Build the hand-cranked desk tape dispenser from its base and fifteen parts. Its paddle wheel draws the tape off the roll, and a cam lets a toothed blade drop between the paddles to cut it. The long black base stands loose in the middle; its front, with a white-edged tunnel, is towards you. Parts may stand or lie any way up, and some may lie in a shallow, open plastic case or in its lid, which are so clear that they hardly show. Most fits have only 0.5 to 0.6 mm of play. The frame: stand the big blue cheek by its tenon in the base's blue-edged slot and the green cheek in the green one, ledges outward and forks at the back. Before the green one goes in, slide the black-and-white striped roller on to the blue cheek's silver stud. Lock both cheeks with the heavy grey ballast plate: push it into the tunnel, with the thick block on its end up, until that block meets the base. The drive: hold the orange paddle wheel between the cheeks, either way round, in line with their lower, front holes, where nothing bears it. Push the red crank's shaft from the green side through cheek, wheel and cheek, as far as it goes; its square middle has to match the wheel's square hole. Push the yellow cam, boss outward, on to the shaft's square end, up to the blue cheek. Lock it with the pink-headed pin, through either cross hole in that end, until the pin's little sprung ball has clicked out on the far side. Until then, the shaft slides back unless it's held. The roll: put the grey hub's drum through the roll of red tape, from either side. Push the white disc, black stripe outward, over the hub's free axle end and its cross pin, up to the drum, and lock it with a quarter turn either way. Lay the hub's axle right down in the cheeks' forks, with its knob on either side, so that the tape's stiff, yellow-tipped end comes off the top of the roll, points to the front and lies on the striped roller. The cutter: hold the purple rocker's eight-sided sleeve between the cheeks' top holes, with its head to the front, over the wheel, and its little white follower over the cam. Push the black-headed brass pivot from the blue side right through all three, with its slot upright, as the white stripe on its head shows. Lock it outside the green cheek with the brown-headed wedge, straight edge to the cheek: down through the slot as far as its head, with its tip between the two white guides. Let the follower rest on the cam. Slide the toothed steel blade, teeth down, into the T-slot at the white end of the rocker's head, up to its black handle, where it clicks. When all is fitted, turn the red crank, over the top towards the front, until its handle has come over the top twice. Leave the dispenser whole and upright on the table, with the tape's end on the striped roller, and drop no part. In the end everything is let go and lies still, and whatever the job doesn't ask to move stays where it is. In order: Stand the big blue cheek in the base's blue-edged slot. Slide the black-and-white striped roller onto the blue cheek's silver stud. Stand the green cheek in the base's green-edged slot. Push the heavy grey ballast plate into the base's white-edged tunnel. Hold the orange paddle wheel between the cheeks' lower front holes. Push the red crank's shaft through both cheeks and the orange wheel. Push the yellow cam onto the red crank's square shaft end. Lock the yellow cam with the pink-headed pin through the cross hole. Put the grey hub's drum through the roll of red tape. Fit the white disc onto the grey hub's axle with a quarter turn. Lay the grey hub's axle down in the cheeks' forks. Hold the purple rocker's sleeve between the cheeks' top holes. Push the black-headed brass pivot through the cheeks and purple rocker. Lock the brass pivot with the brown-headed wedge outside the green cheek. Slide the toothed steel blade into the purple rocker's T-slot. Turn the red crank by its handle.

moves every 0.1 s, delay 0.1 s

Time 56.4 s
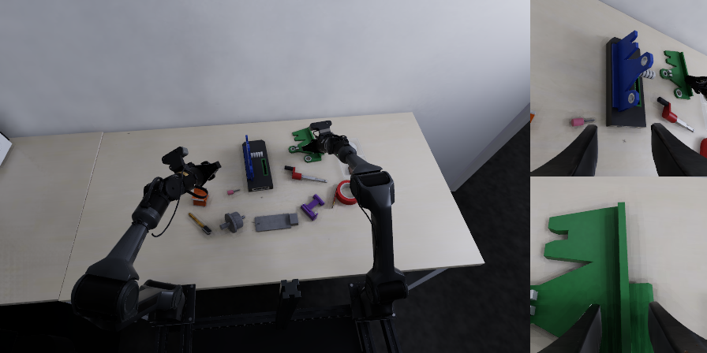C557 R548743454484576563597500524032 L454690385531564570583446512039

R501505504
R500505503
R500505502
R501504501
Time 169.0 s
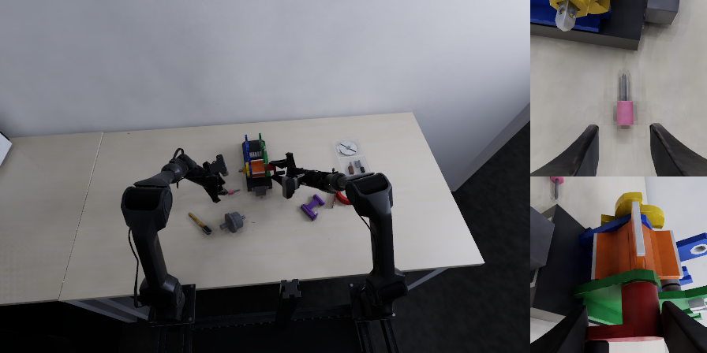C557 R502732415417533545492413549051 L459740397546587517532501405037

L504507500
L503505500
L503505500
L503505499
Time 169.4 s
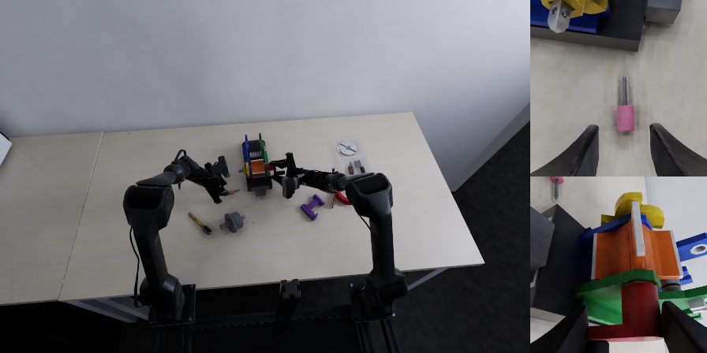C557 R502732415417533545492413549051 L460741397546587517532502405037

L502504500
L501502500
hold
hold
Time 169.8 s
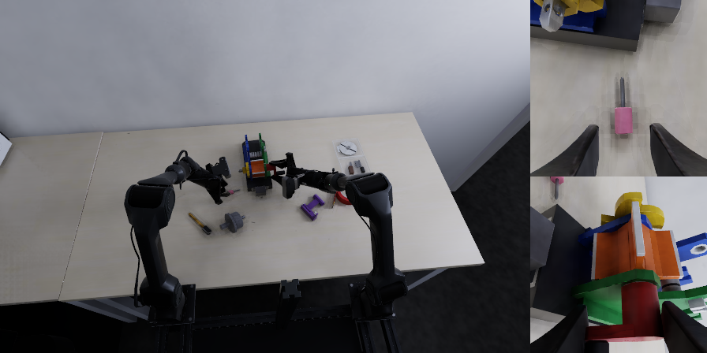C557 R502732415417533545492413549051 L460742397546587516532501405037

hold
L503504501
L505508502
L505508502
L505508503
L504507503
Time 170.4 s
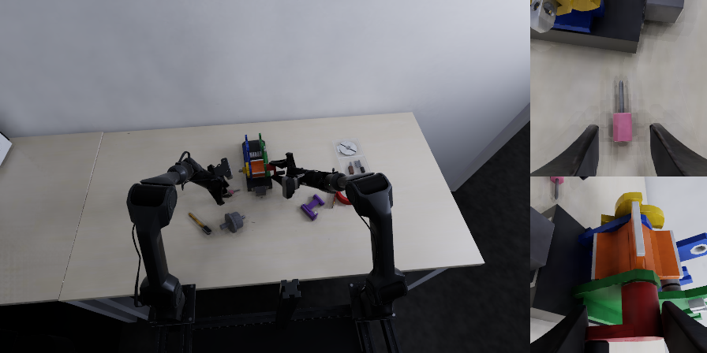C557 R502732415417533545492413549051 L462744397546587516532500405037

L504506503
L504506504
L503503504
L503503504
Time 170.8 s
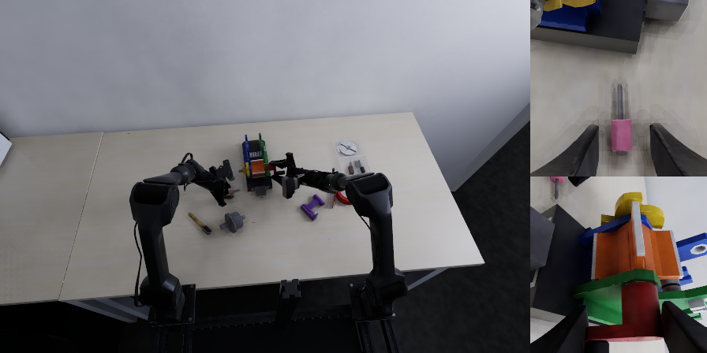C557 R502732415417533545492413549051 L463747397546587516532500405037

L504503504
L503501504
L502500504
L501498504
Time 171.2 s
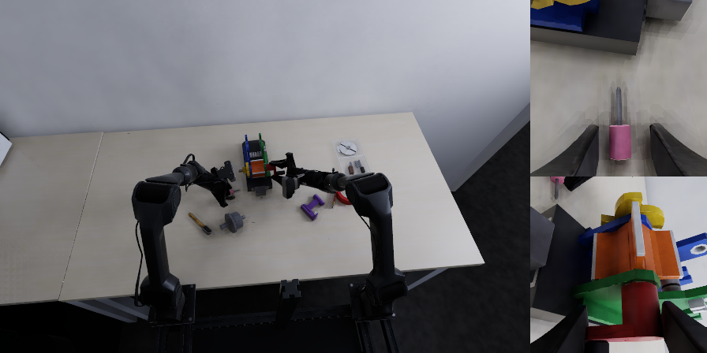C557 R502732415417533545492413549051 L464748398546587516532500405037

L501498504
L501498503
L501497503
L500498502
L500498502
hold
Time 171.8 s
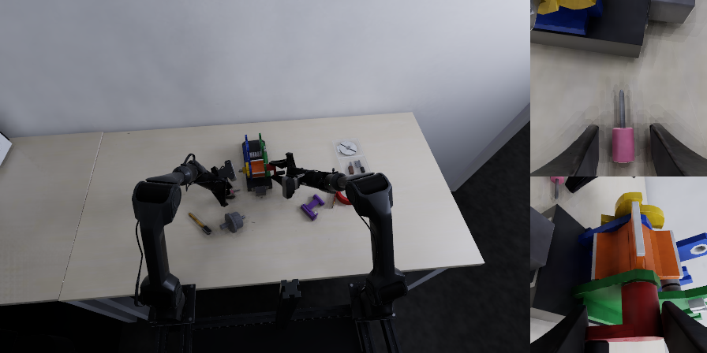C557 R502732415417533545492413549051 L464748398546587516532501405037

hold
hold
hold
L500500499500501500463
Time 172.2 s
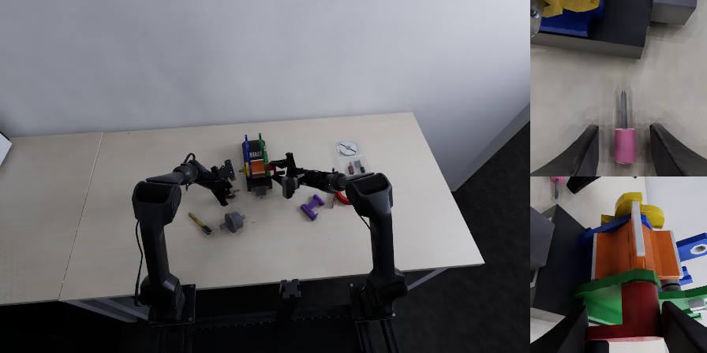C557 R502732415417533545492413549051 L464748399546587517532501405037

L500500499500501500463
L500500499500501500477
L500500499500500500487
L500500499500500500487
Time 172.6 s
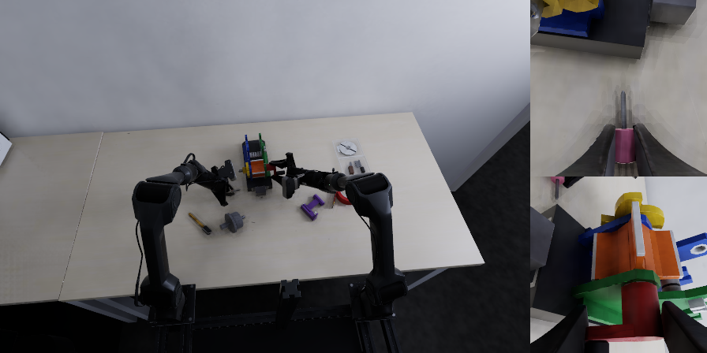C557 R502732415417533545492413549051 L464748399546587516531501405014

L500500499500500500487
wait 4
L499491500
L499482500
L501472498497494497490
L503466498493488495490
L507467497487477490490
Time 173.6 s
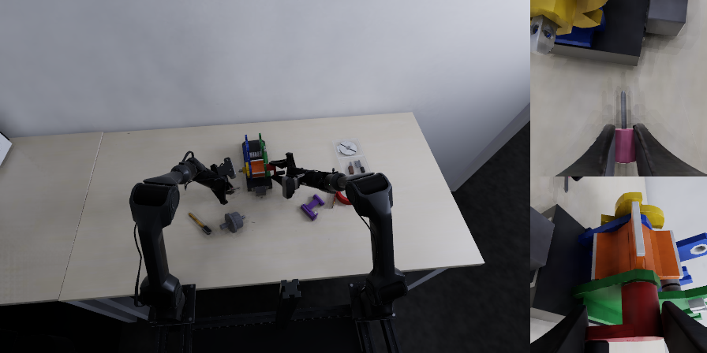C557 R502732415417533545492413549051 L465741398548586517536499407014

L510470496483469486490
L512476494479463483490
L514479492476460481490
L514482491474459479490
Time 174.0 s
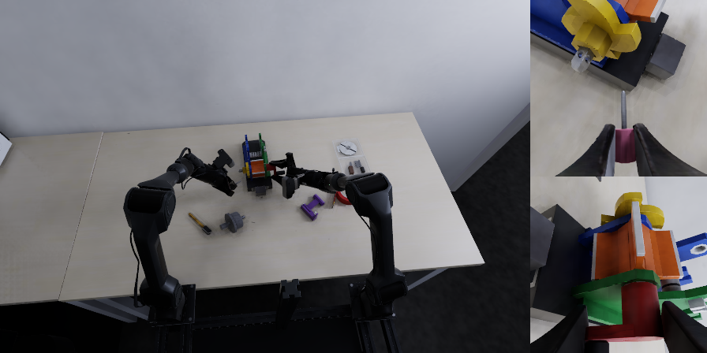C557 R502732415417533545492413549051 L468733397554582520565475428014

L514483491473459479490
L513484493472460478490
L512484494472461478490
L511485496472462477490
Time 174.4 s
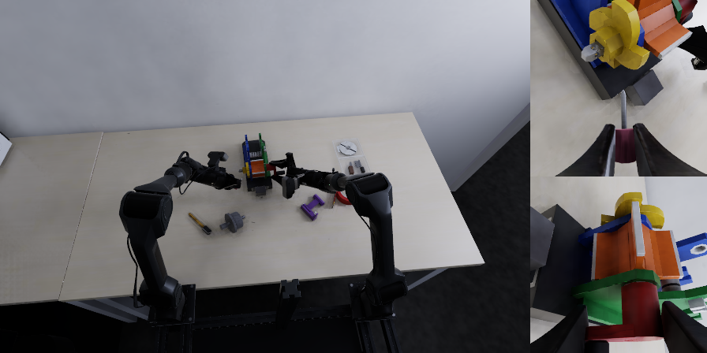C557 R502732415417533545492413549051 L472728394562575524578444473014

L510485497471462477490
L508486500471464477490
L507486503471465478490
L505491509475470480490
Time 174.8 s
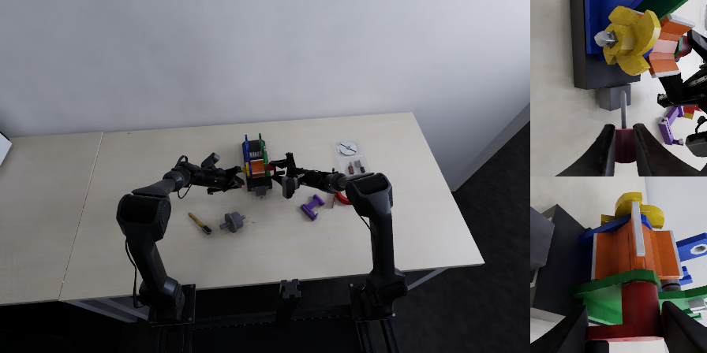C557 R502732415417533545492413549051 L476724394568567529563426524014

L503494513479475483490
L500502519486484488490
L498509523492491493490
L498507518497496497490
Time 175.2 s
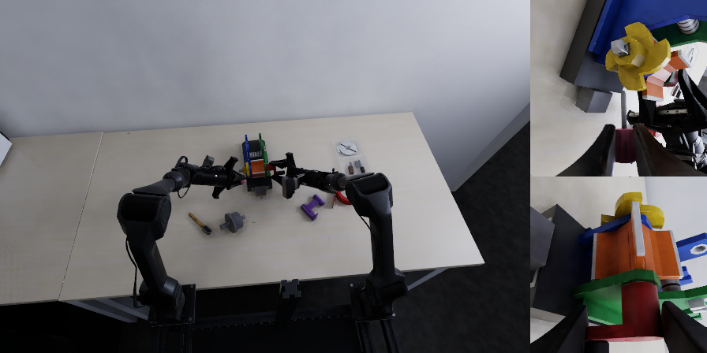C557 R502732415417533545492413549051 L476724399571563533544425549014

L498503510
L499500505
L499499504
L499499503
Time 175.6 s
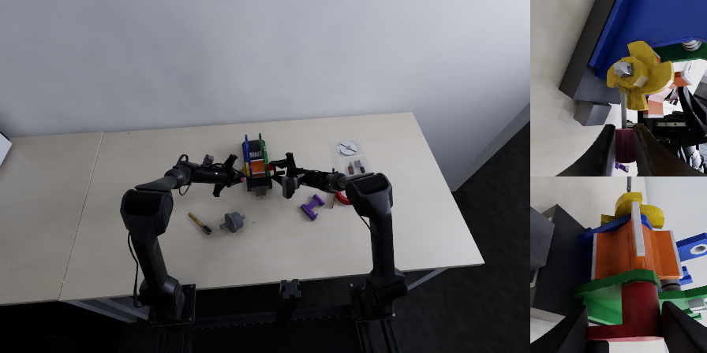C557 R502732415417533545492413549051 L476725400571563533543425550014

L499499503
L499500502
L500500501
hold
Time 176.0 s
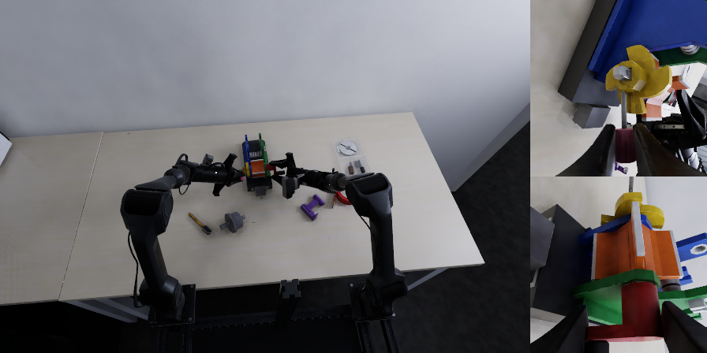C557 R502732415417533545492413549051 L476725401571562534542425551014

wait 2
L499500500499501500490
L498500501
L498501501
L498503501
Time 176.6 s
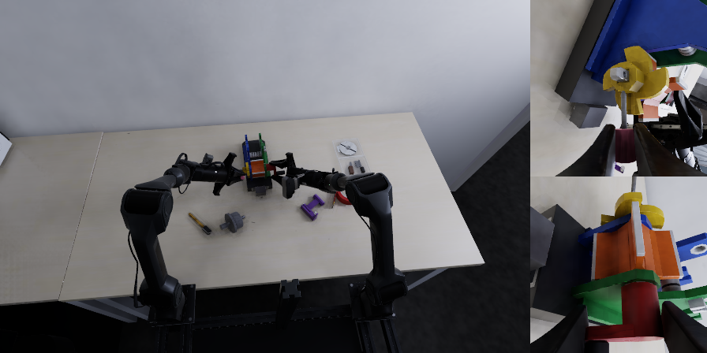C557 R502732415417533545492413549051 L476724402571562533541425551014

L499504501
L499503501
L498503501
L498502500
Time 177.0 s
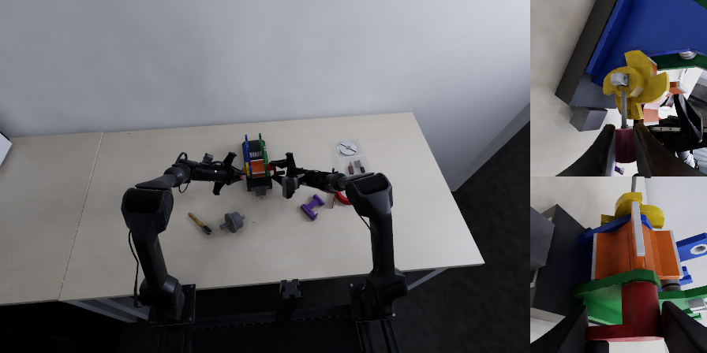C557 R502732415417533545492413549051 L476725402571562533541425552014

L499502499
L499502498
L499501498
L499502498
L499502498
L500501499
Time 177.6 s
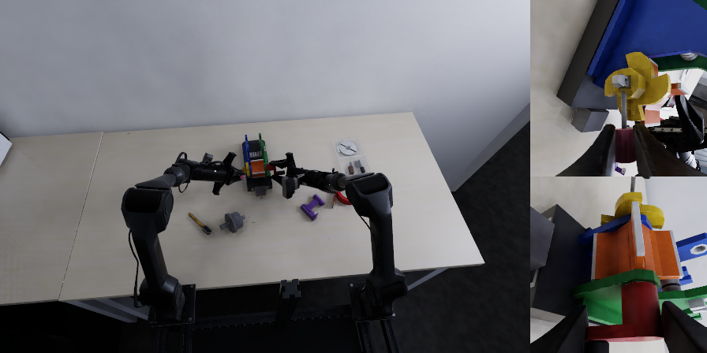C557 R502732415417533545492413549051 L475725402571562533542425551014

hold
hold
L500500501
L500500502
L500501503
